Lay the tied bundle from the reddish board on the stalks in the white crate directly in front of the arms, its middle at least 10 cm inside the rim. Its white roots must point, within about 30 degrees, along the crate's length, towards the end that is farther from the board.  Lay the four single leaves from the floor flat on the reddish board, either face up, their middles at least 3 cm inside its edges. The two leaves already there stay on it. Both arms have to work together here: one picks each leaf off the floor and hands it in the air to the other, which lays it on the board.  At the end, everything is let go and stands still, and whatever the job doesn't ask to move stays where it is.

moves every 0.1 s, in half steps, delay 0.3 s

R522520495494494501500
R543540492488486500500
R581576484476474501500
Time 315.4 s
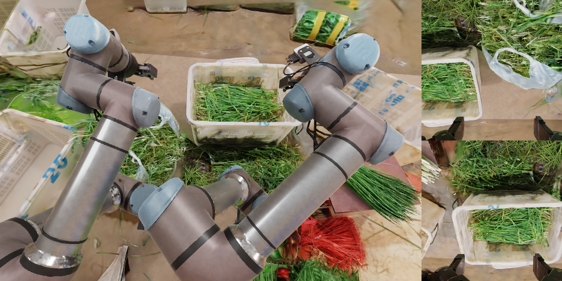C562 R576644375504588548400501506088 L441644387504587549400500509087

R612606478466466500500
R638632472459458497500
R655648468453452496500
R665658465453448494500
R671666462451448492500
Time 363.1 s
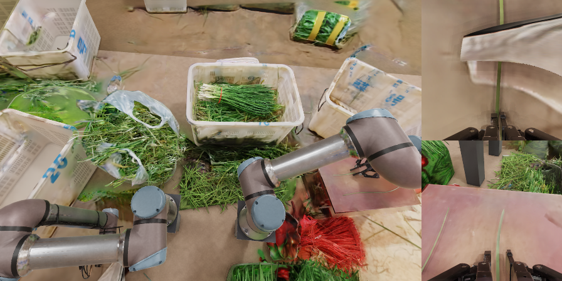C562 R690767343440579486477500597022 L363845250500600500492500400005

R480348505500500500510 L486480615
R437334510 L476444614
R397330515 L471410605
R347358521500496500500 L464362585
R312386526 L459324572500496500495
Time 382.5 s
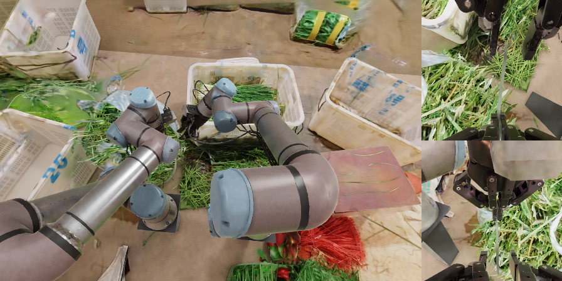C562 R470711366441578481469500595032 L448717358500600499542499409005

hold
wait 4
R490514499500500500490
R477530497500500500490
R473538493500500498490
R470544490
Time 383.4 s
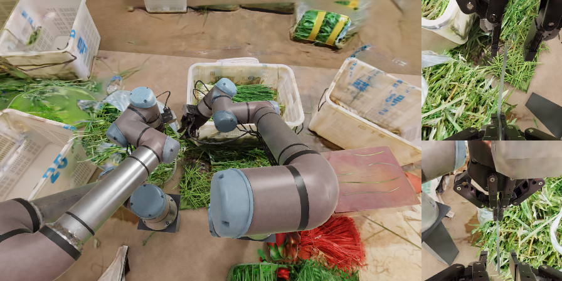C562 R470711366441578481469500595032 L449717359500600499542500409005

R477534491
R485524494
R491516495500498500478
R496510497500498500478
R498508496500498500478
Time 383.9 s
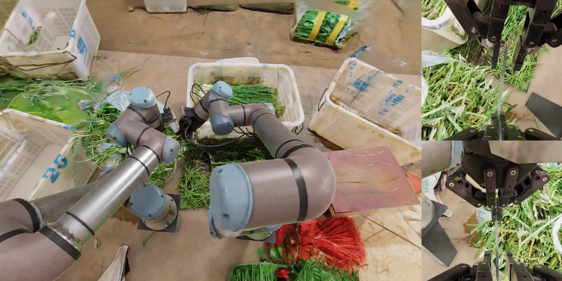C562 R467716366441579481469500595022 L448717359500600499542500409005

R498506496
R499504496498500500493
hold
hold
hold
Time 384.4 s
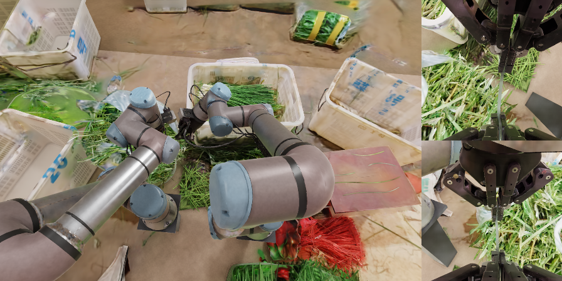C562 R466717365442579481469500595003 L448717358500600499542500409005

R500502498500500500514
R500500498500500500514
R500504498500500500514
R500506500500500500514
R500508500
R500510500
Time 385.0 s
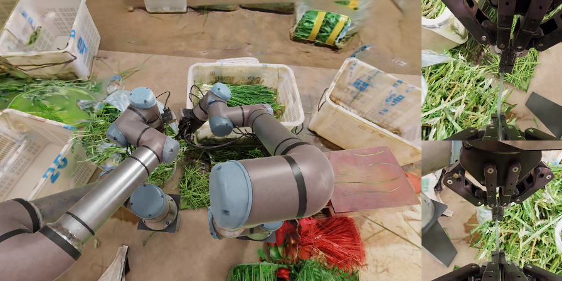C562 R466717365442579481469500595015 L448717358500600499542499409004

R500508500500500500483
R500506498500500500483
R500502498500500500483
hold
R500500500500500500495
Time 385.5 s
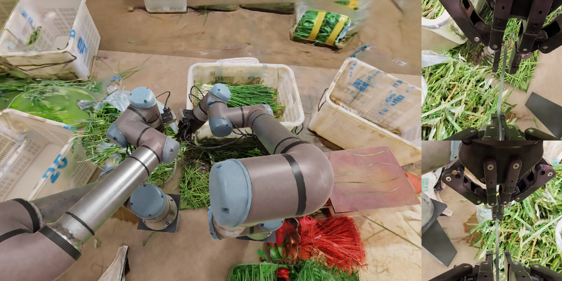C562 R466718365442579481469500595017 L448717358500600499542500409004

R500500500498500500495
R500500500498500500495
hold
L500500500500500500514
L500500500502500500512
R521502507 L500496500502500500512
R542504515 L498490500502500500512
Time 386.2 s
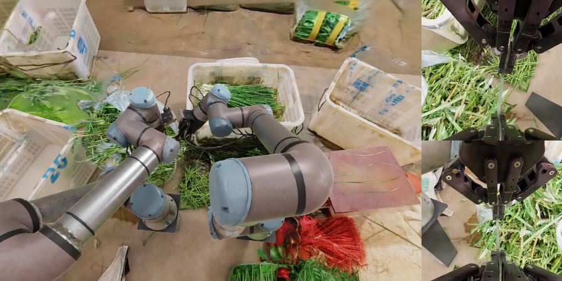C562 R466718365442579480469500595005 L448717358500600499542500409004

R591512521502502500495 L494488497
R634518523502504500495 L489484495
R679526515 L483482492
R709532510500506500495 L479480491
R730538501500508500495 L472480487
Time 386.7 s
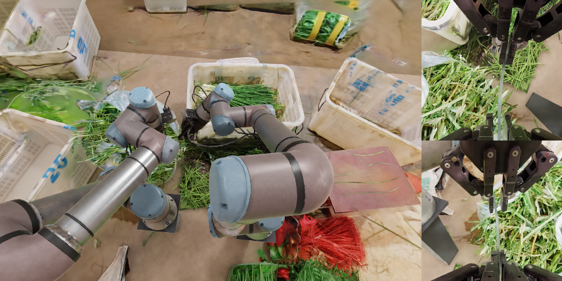C562 R473719367441579480469500595005 L448716358500600500542500409016

R739540494500508500495 L468480486
R744542487500508500495 L463480482
R746542483500508500495 L459480481
R748544481500508500495 L455478480
R748544481500508500495 L453478478
